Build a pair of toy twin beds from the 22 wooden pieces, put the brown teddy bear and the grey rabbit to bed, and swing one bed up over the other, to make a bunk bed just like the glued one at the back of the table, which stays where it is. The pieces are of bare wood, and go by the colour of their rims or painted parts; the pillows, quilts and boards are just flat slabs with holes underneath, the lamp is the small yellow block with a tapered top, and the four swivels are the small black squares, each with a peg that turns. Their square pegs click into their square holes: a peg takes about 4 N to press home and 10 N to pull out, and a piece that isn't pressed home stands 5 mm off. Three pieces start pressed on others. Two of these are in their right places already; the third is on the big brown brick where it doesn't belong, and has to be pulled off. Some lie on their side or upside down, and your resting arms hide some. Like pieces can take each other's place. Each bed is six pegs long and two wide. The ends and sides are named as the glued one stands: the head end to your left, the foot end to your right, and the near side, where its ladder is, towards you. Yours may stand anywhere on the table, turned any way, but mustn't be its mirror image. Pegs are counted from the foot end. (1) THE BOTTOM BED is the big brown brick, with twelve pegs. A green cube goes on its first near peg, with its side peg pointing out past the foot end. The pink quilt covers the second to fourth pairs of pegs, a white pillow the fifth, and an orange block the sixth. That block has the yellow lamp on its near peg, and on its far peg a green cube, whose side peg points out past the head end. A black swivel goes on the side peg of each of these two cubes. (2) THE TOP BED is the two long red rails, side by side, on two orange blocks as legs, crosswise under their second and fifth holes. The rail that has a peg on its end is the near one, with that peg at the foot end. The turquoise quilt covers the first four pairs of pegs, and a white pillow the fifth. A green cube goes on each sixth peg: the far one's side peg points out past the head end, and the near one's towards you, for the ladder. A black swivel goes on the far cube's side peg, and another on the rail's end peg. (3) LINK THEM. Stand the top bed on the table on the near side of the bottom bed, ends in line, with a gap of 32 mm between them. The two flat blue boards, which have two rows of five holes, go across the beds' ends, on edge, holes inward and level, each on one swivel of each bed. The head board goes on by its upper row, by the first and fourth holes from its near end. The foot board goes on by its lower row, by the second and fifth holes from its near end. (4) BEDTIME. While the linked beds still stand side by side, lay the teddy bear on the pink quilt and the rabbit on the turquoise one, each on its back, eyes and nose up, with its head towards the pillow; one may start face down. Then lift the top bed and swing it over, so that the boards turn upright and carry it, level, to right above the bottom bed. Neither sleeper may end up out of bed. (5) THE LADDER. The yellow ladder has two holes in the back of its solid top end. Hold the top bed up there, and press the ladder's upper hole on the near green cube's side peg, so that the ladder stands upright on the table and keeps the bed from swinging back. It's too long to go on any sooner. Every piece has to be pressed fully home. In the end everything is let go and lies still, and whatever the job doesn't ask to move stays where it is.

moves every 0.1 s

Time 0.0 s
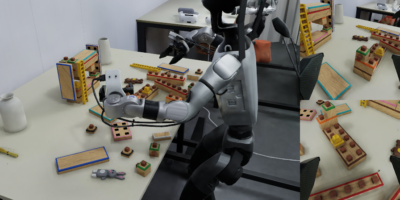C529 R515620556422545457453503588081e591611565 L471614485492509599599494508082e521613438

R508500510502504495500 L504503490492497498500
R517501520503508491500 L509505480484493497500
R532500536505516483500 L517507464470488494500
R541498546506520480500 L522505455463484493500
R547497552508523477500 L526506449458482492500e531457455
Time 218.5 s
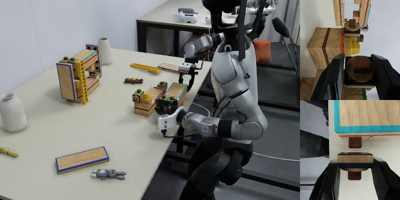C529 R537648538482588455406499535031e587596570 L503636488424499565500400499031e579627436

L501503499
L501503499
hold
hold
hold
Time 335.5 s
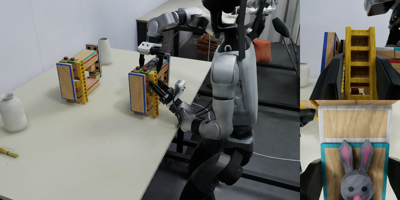C529 R498619521485594470409498541063e544571551 L500615501428439532541499591032e557637450

R515504485495495492490 L491507499497496497490
R515504485495495492490 L491507499497497497490
R515504485495495493490 L491507499497497497490
R505501494498497498490 L495504500498498499490
R496499504501500503490 L498501501499499500490
R496499503 L498501501
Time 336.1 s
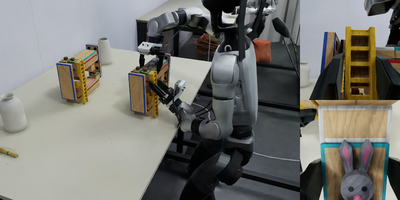C529 R498619521485594470409498542063e544571551 L500615501428439532541499591032e556637450

R497500502 L498502501
R498500501 L498502501
L498502501
L498502501
L498502501
L498502500
L498502501
L498502501
L497502501
L498502501
L498502501
L498502501
L499502500
L500502500
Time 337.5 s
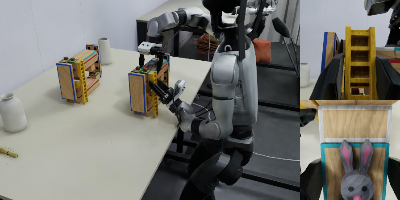C529 R498619521484594470409497541063e544571551 L500615501428439532540499591032e557637450

L500502499500499500527
L500501500500500500527
R500500500501500499518 L507498497501501501523
R501501500501500499518 L516488494505502504505
R500500500501500500515 L526487490505502504500
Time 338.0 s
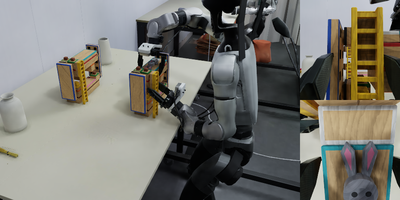C529 R498620520486595471408498540079e544571550 L500620499423445532537502593058e560636448

R498497502 L533486487505503505500
R499490502 L529484481505503506500
R500482501 L522483477505503506500
R501470503 L512485478505503506500
R502463505 L504486480505503505500
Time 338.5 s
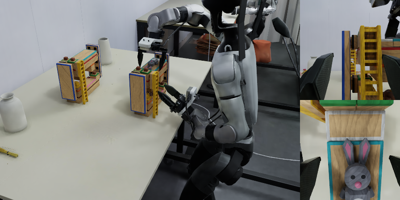C529 R498612521484594471408497540079e545568550 L509619491424444533538503592058e567634441

R502467506 L501487488506502504500
R501475505 L501488493505501503500
R500487504 L503489497505501503500
R499494503 L503490499505502504500
R500498501 L503491499505502503500
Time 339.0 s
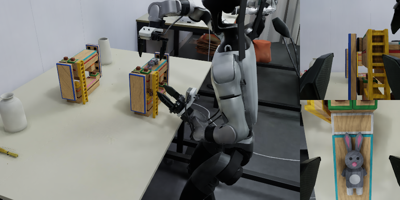C529 R499604522485594471408498540079e546563549 L508618489425443532538502592058e566633439

L503491499504502503500
L502492500503501503500
L501494499502501502500
L501497500
L501498501
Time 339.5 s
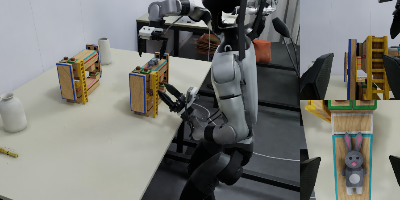C529 R499604522484594471408497540079e546563548 L509617488426440531539500592058e566633439

hold
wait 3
R497506493 L500498505499500496500
R494511486501500499500 L500496510497500493500
R492516479502500498500 L499493517495500487461
R492516479502500497500 L499491523494500483461
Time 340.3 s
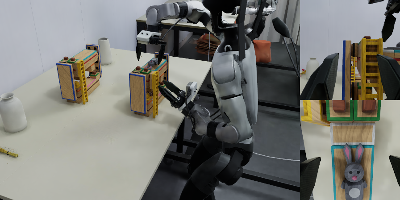C529 R497608517486595474408497539079e544564545 L509614492422448533539500592035e568632439

R496511486 L499491521495500483474
R498505495 L500493518496500486494
L500497510497501492500
R501502499 L501499506498501496500
R501502499 L502501502
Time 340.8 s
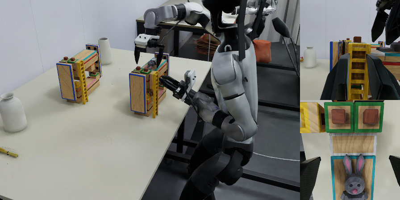C529 R496609515486596474408497539079e542565542 L508612497415461535539499592019e573632441

R501502499 L502501501
R501502499 L502501501
R501501499 L501501501
hold
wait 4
R499506498 L499500501
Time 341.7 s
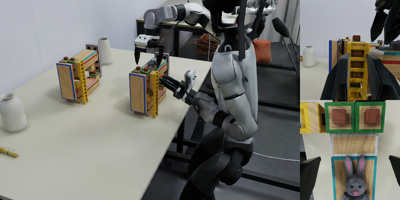C529 R496610515487596474408498539079e541566542 L508612498415462536539499592019e573632441

R498512496 L498500501
R497520494 L497501502
R497522492499500500500 L495501503
R497519493 L495501503
R498512494 L495501502
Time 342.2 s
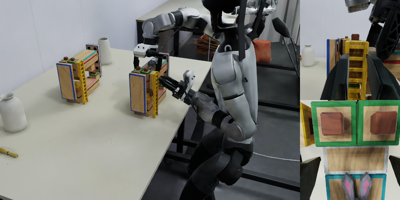C529 R495618513488596474408499540079e539570542 L507613499415462536540499592019e573632442

R498506496 L497500501
R499504497 L498500501
R500502498
hold
R500499499500500501460
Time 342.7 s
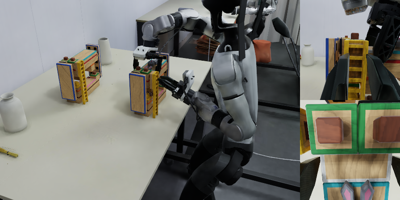C529 R494620512487596474408498540073e539571542 L507613499415463536540498592019e572633442

R500499499500500500460
R501499499500500500460
R500499499500500500460
R500499500500500501460
R500499500500500500460
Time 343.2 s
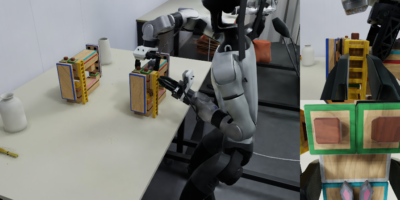C529 R494620512487596474408498540063e539571542 L507613499415462536540499592019e572633443

hold
hold
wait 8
L499499500
L498499500
L497498500
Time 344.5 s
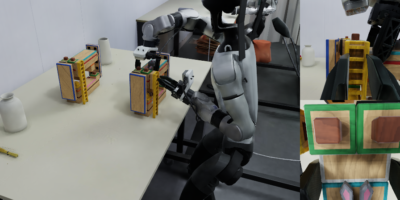C529 R495620512487596474409499540063e538571542 L506613499415462536539499592019e572633443

L497498500499500499500
R504501495498498498490 L495499501
R508502491497497496490 L492501502
R511503487496496495490 L493503502499499498500
R514503484495495493490 L494505501498499498500
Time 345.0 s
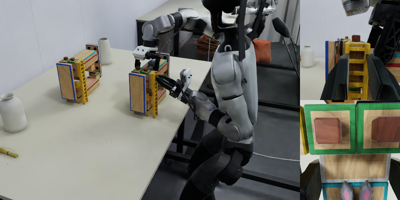C529 R494620512487596474409498541063e538571541 L505612500415463536539499592019e571633443

R514503484495495493490 L496504500
R512503486495495494490 L497503500
R512502486495495494490 L497503500
R512502486495495494490 L497503500
R512503486495495494490 L498503500
R512503486496495494490 L498503500
R508502492497497496490 L499502500
R503500497499499499490 L500501500499500500500
R501500499500499500490 L501500500
R499500501500500501490 L501499500
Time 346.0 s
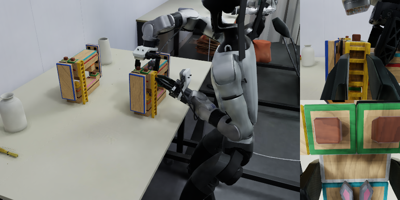C529 R494620512487596474409498541063e538571541 L504612499414463536539499592019e571633444

L504500499
L506500498
L508499497
L510498497
L507498498
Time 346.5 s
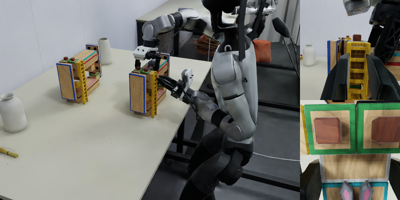C529 R494620512486596474409498541063e538571541 L506612498414464536539499592019e572633443

L505499500
L503499500
L502500500
hold
hold
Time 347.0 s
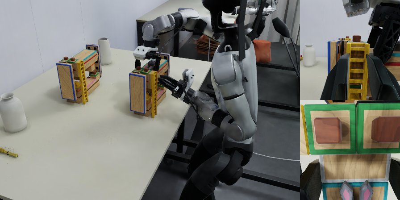C529 R494620512486596474409498541063e539571542 L507612498414463536539499592019e573632442

hold
hold
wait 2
R500500500500500499518 L502501497501500502500
R500500500500500500518 L503502493502500503500
R500500501501500500515 L506505486503500506532
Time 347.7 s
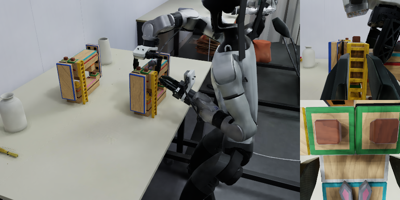C529 R494619512487595473408499540079e539571542 L508612497416460536540499592025e573632441

R501502501 L508507481504500509532
R501494502 L507506482504500509519
R501486502500501500500 L506504485504500507500
R502473504 L502502491502500504500
R502465506 L500502495
